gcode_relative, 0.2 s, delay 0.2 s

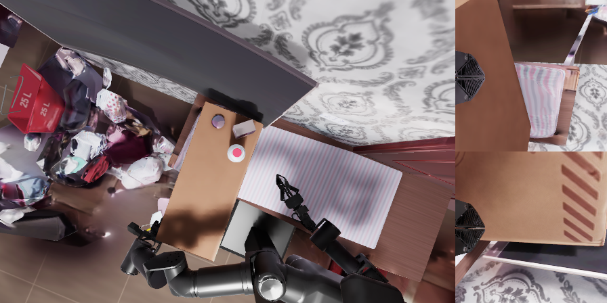R 299 226 310, 58 77 -26, 81 -58 6, 0. L -76 647 220, 68 -7 -73, 74 6 67, 0. Camera 270 483 1433, 4 2 -100, 40 -91 0

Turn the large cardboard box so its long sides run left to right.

T1 G91 G1 X-10.5 Y9.5 Z2.6 A1.4 B-0.9 C2.1 S0.0
T2 G91 G1 X-3.8 Y-7.5 Z-1.0 A-0.6 B0.4 C-0.6 S0.0
